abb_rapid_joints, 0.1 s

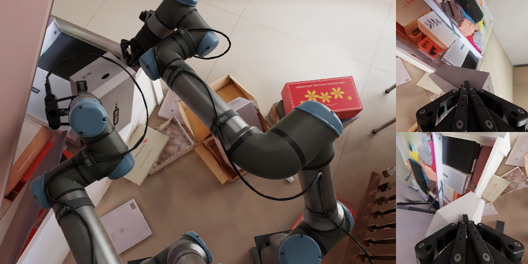R joints -61 -124 -60 -72 132 48, 659 185 669, -15 67 -73, -29 -73 -61, 0. L joints -66 -76 -114 -42 90 -66, 536 318 719, 59 27 -76, 80 -9 59, 0. Camera 52 63 1579, 35 -7 -93, -18 -98 0
T_ROB_R: MoveAbsJ [-61.0,-124.3,-59.7,-71.5,132.4,47.7], vmax, fine, tool0;
T_ROB_R: g_MoveTo 0.0;
T_ROB_L: MoveAbsJ [-66.5,-75.5,-113.8,-41.8,89.6,-66.3], vmax, fine, tool0;
T_ROB_L: g_MoveTo 0.0;

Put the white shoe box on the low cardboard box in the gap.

T_ROB_R: MoveAbsJ [-60.8,-126.1,-57.4,-69.8,134.4,48.1], vmax, fine, tool0;
T_ROB_R: g_MoveTo 0.2;
T_ROB_L: MoveAbsJ [-68.0,-77.6,-111.8,-41.6,92.0,-69.4], vmax, fine, tool0;
